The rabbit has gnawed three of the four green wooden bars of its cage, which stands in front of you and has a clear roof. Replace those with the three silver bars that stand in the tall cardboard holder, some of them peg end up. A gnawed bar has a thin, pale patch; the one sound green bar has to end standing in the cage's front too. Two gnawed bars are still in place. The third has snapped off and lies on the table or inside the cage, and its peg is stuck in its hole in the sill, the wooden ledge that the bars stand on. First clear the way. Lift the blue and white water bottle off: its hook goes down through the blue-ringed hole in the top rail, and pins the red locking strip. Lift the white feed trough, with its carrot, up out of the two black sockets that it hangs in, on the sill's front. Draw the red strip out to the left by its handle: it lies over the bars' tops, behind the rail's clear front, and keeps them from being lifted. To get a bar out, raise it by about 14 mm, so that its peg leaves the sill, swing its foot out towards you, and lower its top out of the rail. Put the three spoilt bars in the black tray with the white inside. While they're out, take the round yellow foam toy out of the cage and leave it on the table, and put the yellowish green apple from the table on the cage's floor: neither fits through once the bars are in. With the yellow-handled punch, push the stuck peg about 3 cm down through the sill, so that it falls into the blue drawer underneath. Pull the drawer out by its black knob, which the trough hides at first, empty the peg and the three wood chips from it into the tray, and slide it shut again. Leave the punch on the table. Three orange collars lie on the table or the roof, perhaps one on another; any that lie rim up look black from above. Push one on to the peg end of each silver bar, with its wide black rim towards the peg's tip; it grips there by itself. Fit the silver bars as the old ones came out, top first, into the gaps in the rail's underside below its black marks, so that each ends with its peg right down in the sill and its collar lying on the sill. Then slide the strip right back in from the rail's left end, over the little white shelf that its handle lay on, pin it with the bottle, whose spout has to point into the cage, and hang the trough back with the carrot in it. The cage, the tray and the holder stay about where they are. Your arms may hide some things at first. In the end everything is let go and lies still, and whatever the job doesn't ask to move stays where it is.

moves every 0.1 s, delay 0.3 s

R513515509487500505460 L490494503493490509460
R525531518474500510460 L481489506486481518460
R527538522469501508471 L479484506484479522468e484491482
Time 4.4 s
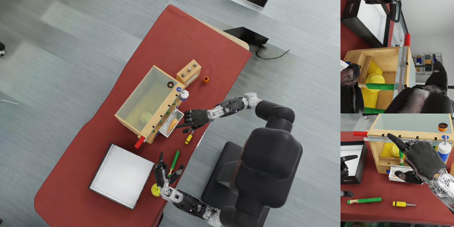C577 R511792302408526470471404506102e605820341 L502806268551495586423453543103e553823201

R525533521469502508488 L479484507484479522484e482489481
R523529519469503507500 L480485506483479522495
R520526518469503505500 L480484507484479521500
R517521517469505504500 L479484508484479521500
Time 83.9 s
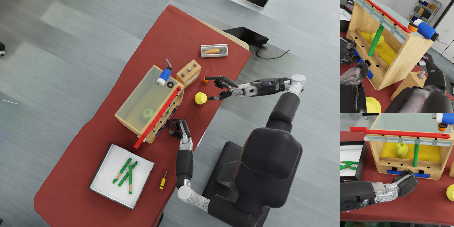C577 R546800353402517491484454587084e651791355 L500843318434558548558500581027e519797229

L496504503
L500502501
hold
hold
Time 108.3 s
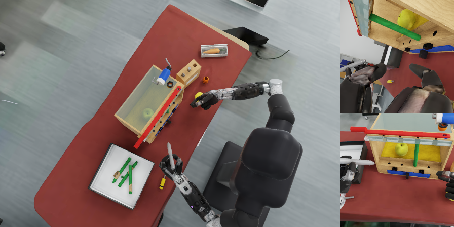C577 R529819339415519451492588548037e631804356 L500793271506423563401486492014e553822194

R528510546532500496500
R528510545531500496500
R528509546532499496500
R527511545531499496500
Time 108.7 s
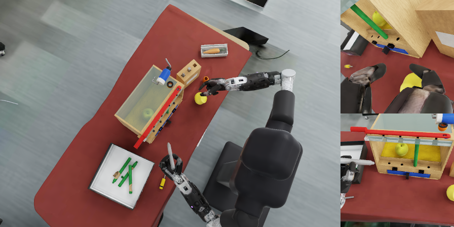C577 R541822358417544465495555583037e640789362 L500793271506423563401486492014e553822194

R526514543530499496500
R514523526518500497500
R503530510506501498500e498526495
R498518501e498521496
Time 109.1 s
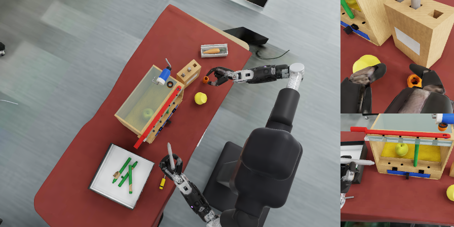C577 R552826378420559489494511599037e644778363 L500793271506423563401486492014e553822194

R499505500
hold
hold
hold
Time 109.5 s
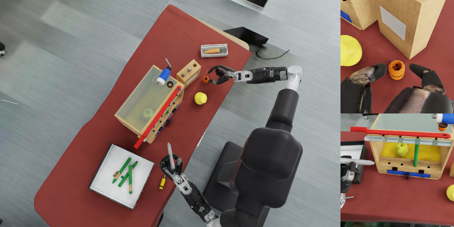C577 R554834382421562496495500600037e644783362 L500793271506423563401486492014e553822194

R497508500
R493516499
R492517498
R493515498
R495512499
R496510499
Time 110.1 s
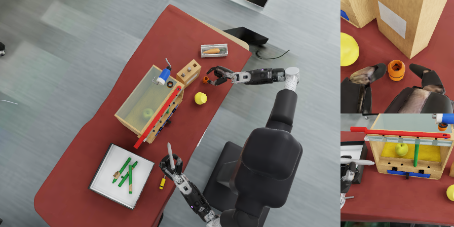C577 R552838382421562496495500600037e642786362 L500793271506423563401486492014e553822194

R498505500
hold
hold
hold
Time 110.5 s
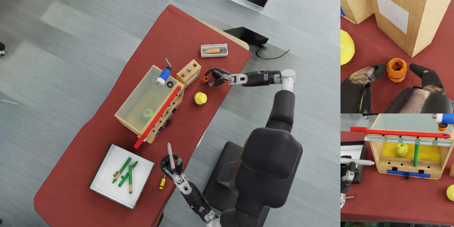C577 R550843382421562497495500600037e640791361 L500793271506423563401486492014e553822194

R500500500500499500460 L520504509495502504491
R500500500500500500460 L539508519490504508491
R500500500500500500476 L545510521489505509491
R500500500500500500476 L545509521489505508491
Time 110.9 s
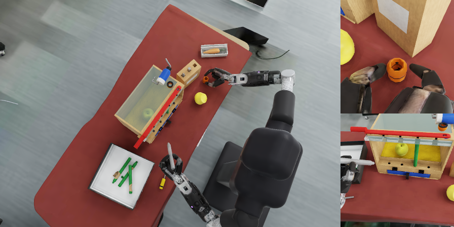C577 R550843382421562496495500600034e640791361 L502793272508424565401484493014e554822194

R500489499500500500476 L545509521489505508491
R500478498 L546509520490506508491
R505479480507502504490 L542510521490505508491
R510484461512503507490 L539511522490504508491
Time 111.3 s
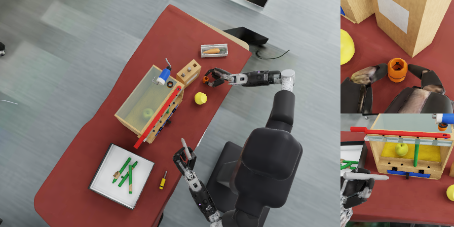C577 R550842382421562496495500600030e641791361 L520797281522438575405470504014e558822193

R511491448514503507490 L520516520495503504491e507505513
R509493444516503508490 L502521518e504506518
R506495441516503508490e518545462 L497514511
R503495442517504507490e521562439 L499503503
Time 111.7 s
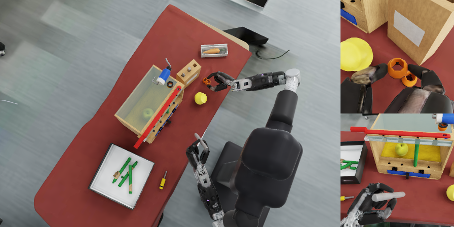C577 R552834371417556507499486599030e645790359 L536802289534453581409461515014e561823194

R497497445516505507490
R490497446517503507490
R479498448517499504490
R471501452514497501490
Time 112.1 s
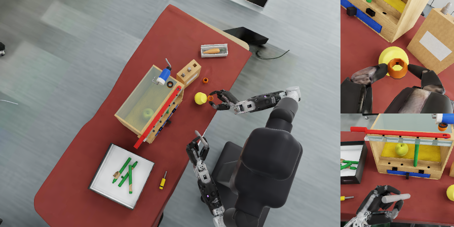C577 R553831347412541525506459591030e650806343 L536806293534453581409461516014e562825198

R464497456510492498490e466525485
R462496458506489495490e464519492
R467492456501485493490
R471489453497482490490
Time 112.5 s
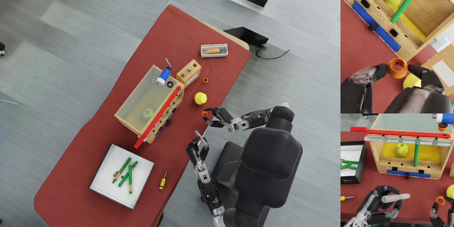C577 R543831326410531530505439579030e642821329 L536806293534453581409461516014e562825198

R484491473498489495490e480505501
R496495493499497500490e497503494
hold
hold
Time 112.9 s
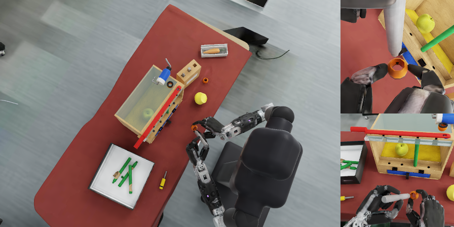C577 R530828308410541512482439577030e628826330 L536806293534453581409461516014e562825198

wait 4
L499502505498499501491
L498504509497498502491
L497506509
L496509508
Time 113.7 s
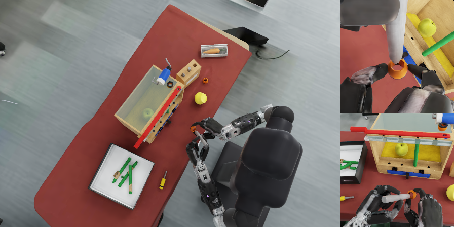C577 R530827308410542510481439577030e628827329 L536807293534454582410460516014e562825198

L496510507
L496510507
L496510508
L496510508
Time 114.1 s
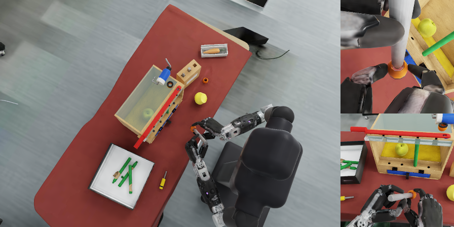C577 R530827308410542510481439577030e628827329 L535810297534456583410459515014e561825201

L498505505
L499501502
hold
hold
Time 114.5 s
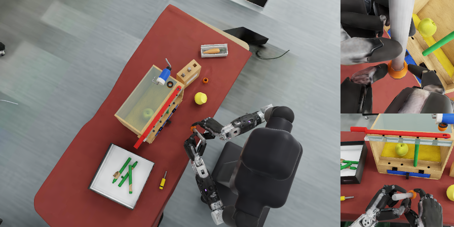C577 R530828308410542510481439577030e628827329 L534814299534456583410459515014e560825204

R500500500500500500532
R500500500500500500532
R512496500500500500520
R524492500500500500506e527495493
R528492517499497499500e537487502
